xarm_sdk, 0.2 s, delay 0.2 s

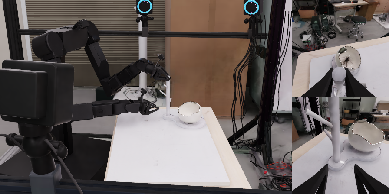R 511 41 102, 77 62 -18, 63 -77 2, 45. L 564 106 261, 91 7 -42, 8 -100 1, 20. Camera 1081 -1664 819, -32 88 -34, 94 34 0
right.set_servo_cartesian([511.4, 40.9, 102.1, 172.6, -79.7, 46.5])
right.set_gripper_position(384)
left.set_servo_cartesian([563.6, 105.9, 261.2, 178.3, -65.2, 6.1])
left.set_gripper_position(168)

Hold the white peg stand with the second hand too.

right.set_servo_cartesian([510.5, 43.7, 101.1, 171.5, -79.6, 48.3])
right.set_gripper_position(394)
left.set_servo_cartesian([565.9, 97.9, 260.6, 179.0, -64.9, 6.2])
left.set_gripper_position(0)
